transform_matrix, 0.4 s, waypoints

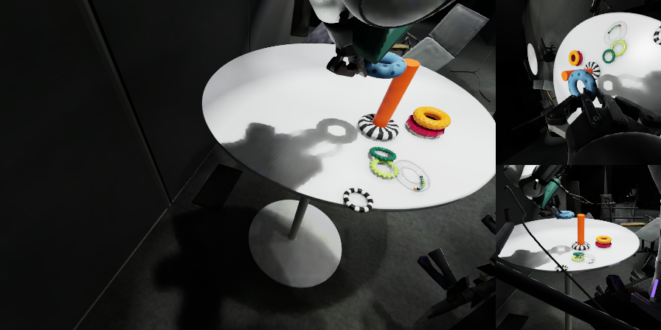R 592 123 216, 10 -69 -72, -9 71 -70, 28. Camera 265 536 423, 62 -29 -73, -42 -91 1
matrix: -0.991 -0.091 0.098 0.592 -0.133 0.712 -0.690 0.123 -0.007 -0.696 -0.718 0.216; gripper: 0.028

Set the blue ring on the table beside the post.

matrix: -0.983 -0.133 0.127 0.584 -0.184 0.717 -0.672 0.150 -0.001 -0.684 -0.729 0.085; gripper: 0.010
